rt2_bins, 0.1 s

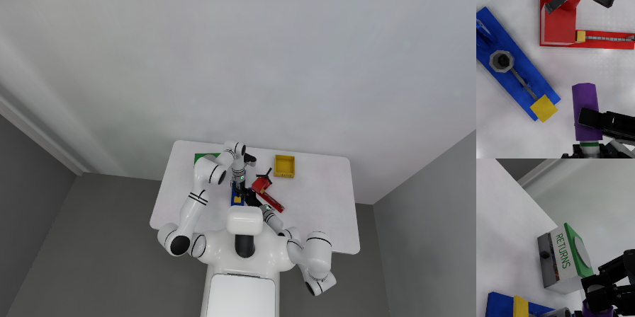R 333 7 168, 74 57 -35, 51 -14 85, 31. L 307 31 184, -27 -8 -96, -57 -79 22, 21. Camera -170 18 1379, 51 3 -86, 6 -100 0

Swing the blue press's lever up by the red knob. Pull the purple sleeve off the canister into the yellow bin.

0 128 128 128 128 128 128 181 128 128 128 128 128 128 215
